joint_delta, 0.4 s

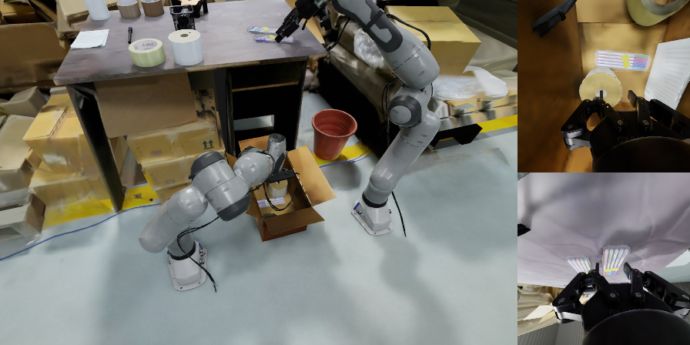R joints 33 -5 3 -64 21 96 -26, 405 -67 775, 25 62 -75, -92 38 0, 58. L joints 49 -36 -114 -126 -43 135 -36, 242 -19 94, 6 0 -100, 0 100 0, 59. Camera -572 286 1195, 62 -18 -76, -27 -96 0

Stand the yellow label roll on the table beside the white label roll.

R500500500500500500500501 L515487480500484513509500
